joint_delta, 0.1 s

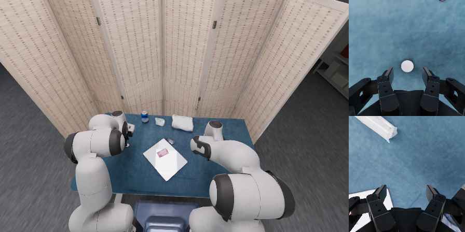R joints 4 -13 -7 -152 -2 139 13, 409 -266 177, 0 0 -100, -85 -52 0, 70. L joints 3 26 5 -121 -3 146 55, 572 328 64, 0 1 -100, -100 1 0, 52. Camera -128 -34 1132, 68 -1 -73, 1 -100 3

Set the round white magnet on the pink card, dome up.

R497495498497497496497499 L503499498501498498503501
